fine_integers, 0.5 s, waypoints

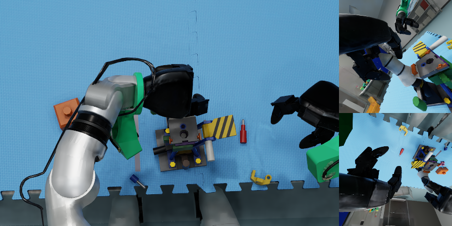R 285 -210 188, -15 34 -93, 67 73 16, 54, tips -5 50 136, -7 113 134, -43 38 56. L 378 -13 180, 56 -27 -78, 46 89 2, 55, tips 8 -53 136, 5 -115 137, -37 -38 67. Camera 79 29 1040, 29 -2 -96, -7 -100 0
28498,-20953,18837,-9964,-26665,-3988,5436,-464,4953,13619,-663,11327,13429,-4285,3840,5624,37823,-1306,17994,5890,24038,-1852,5522,772,-5297,13572,504,-11506,13699,-3749,-3758,6669

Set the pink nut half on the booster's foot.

28487,-20966,18810,-10002,-26662,-3960,6023,-456,5003,13620,-621,11153,13416,-4285,3842,5618,37088,-940,19028,5803,24100,-1984,2796,804,-5475,13555,514,-11468,13694,-3749,-3759,6664
